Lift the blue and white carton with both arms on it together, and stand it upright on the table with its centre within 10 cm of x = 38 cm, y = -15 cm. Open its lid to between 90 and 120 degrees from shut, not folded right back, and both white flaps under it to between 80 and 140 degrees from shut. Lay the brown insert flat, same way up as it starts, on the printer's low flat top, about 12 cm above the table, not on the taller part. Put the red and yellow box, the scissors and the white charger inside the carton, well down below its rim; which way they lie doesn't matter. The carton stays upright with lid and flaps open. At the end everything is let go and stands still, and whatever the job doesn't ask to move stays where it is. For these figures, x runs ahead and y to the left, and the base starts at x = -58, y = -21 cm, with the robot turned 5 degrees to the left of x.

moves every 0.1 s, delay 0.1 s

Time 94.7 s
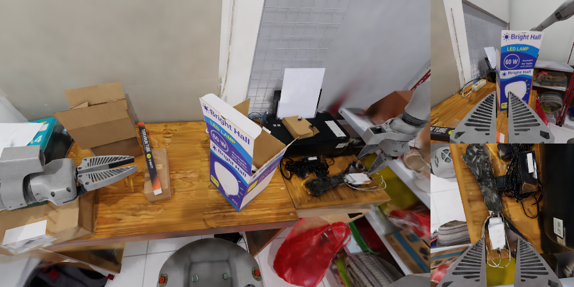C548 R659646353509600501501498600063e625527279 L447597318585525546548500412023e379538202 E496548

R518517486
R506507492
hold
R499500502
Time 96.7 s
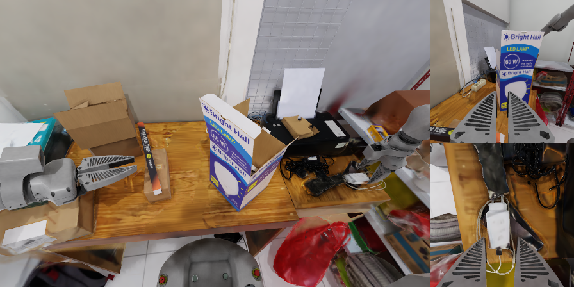C548 R668663352509600502497498600063e619544286 L446597318585525546548500412023e379538202 E496548

R500506496499499500495
R500503497499500500490
R500502498499500500490
R500502498499500500490
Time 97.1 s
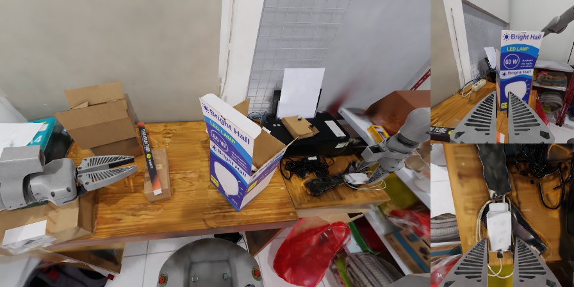C548 R668664352509600502496498600052e618547286 L446597318585525546548500412023e379538202 E496548

R500502497499500500490
R500502498500500500490e502497498
R500501498500500500495e502497498
R499500499499499500495
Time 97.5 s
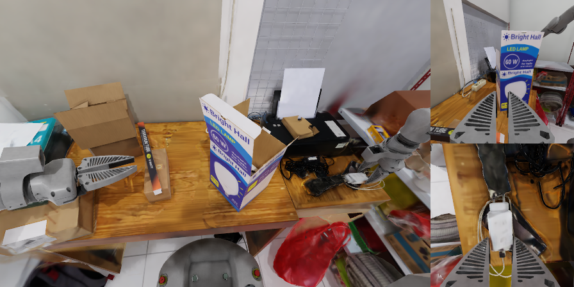C548 R668665352509600502496498600047e618548287 L446597318585525547548500412023e379538202 E496548

R500501499499500500495
R502501497499500499505
Re502497499
hold
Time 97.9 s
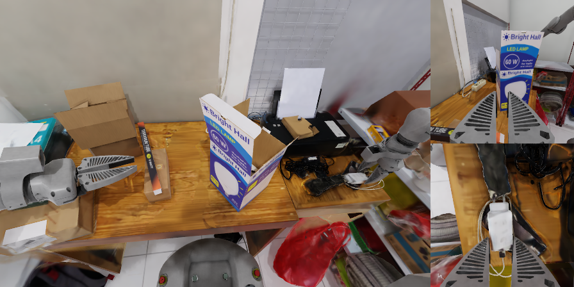C548 R668665352510600502496499600047e618548287 L446597318585525547548500412023e379538202 E496548

hold
R501501499
hold
hold
